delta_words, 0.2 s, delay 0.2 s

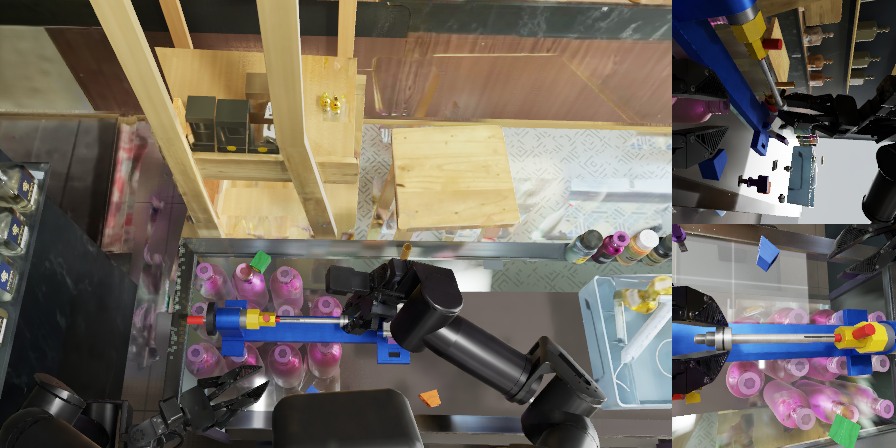R 51 1252 306, -38 92 -9, 1 10 99, 25. L -131 1270 191, 86 18 49, 49 0 -87, 28. Camera 1342, 2 92 39, 100 -2 0

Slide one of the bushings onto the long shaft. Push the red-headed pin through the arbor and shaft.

R left 55 up 1 away 1 tipaway 0 close 25 L right 0
